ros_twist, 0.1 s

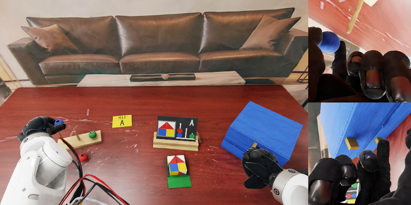R 409 -356 101, 19 -68 -71, -91 -39 13, 25, tips -53 -138 167, -25 -167 161, -30 -151 102, -14 -149 95, -3 -130 70. L 566 350 126, 78 -26 -57, 31 95 -1, 27, tips -25 136 201, -10 164 190, -1 133 118, 2 131 100, 14 126 83. Camera 165 -9 616, 73 1 -68, 1 -100 0

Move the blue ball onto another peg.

right_twist: {linear: {x: 0.000, y: 0.000, z: 0.000}, angular: {x: 0.00, y: 0.00, z: 0.00}}
right_gripper: {position: 0.028}
right_thumb: {thumb_x: 0.000, thumb_y: 0.000, thumb_z: 0.000}
right_index: {index_x: 0.000, index_y: 0.000, index_z: 0.000}
right_middle: {middle_x: 0.000, middle_y: 0.000, middle_z: 0.000}
right_ring: {ring_x: 0.000, ring_y: 0.000, ring_z: 0.000}
right_little: {little_x: 0.000, little_y: 0.000, little_z: 0.000}
left_twist: {linear: {x: -0.012, y: 0.034, z: -0.010}, angular: {x: 0.01, y: 0.00, z: -0.02}}
left_gripper: {position: 0.010}
left_thumb: {thumb_x: 0.000, thumb_y: 0.000, thumb_z: 0.000}
left_index: {index_x: 0.000, index_y: 0.000, index_z: 0.000}
left_middle: {middle_x: 0.000, middle_y: 0.000, middle_z: 0.000}
left_ring: {ring_x: 0.000, ring_y: 0.000, ring_z: 0.000}
left_little: {little_x: 0.000, little_y: 0.000, little_z: 0.000}
